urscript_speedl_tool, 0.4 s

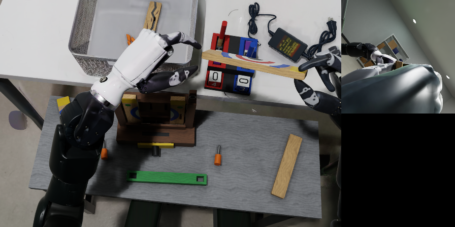R 197 522 265, -94 -32 -13, 20 -81 55, 12, tips -29 91 165, -31 130 175, -32 98 117, -51 101 113, -69 103 108. L 44 561 317, 94 30 15, 10 -69 72, 28, tips -12 97 168, -14 144 179, 0 104 118, 20 108 119, 38 109 119. Camera 875, 0 93 36, 100 0 0

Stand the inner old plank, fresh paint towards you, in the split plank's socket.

speedl(in_tool([0.001, 0.000, 0.000, 0.00, 0.00, 0.00]), a=5) # right
rq_move(255) # right
set_thumb([0.000, 0.000, 0.000]) # right
set_index([0.000, 0.000, 0.000]) # right
set_middle([0.000, 0.000, 0.000]) # right
set_ring([0.000, 0.000, 0.000]) # right
set_little([0.000, 0.000, 0.000]) # right
speedl(in_tool([-0.002, -0.004, 0.003, 0.00, 0.00, 0.00]), a=5) # left
rq_move(162) # left
set_thumb([0.000, 0.000, 0.000]) # left
set_index([0.000, 0.000, 0.000]) # left
set_middle([0.000, 0.000, 0.000]) # left
set_ring([0.000, 0.000, 0.000]) # left
set_little([0.000, 0.000, 0.000]) # left
